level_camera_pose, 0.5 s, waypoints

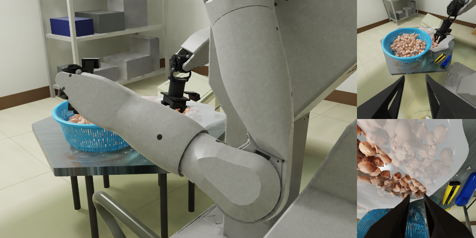R -30 506 1298, -17 98 -10, 56 1 -83, 31. L -221 331 952, 2 53 85, 100 0 -2, 46. Camera 571, 0 36 93, 100 1 0
R493626575483598490556501417031 L445583488502553585600500498046

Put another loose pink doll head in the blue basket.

R494636575483598489558501418031 L445583488502553585600500498047
